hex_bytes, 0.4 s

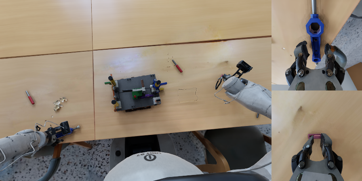R 601 876 265, 42 78 46, 74 0 -67, 23. L -463 893 -91, 7 100 3, 39 0 -92, 56. Camera 909, 0 98 21, 100 0 0

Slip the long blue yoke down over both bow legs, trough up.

800800800800800800FFF8038058197F87FD80FFFF
